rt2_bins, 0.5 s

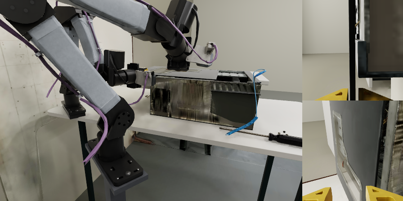R 318 -149 237, 78 52 -37, -31 -20 -93, 25. L 282 40 172, 97 25 -2, -2 0 -100, 4. Camera -134 -599 289, 54 78 -30, 82 -57 0

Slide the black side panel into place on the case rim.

0 126 129 124 126 133 129 185 128 129 126 129 129 127 91
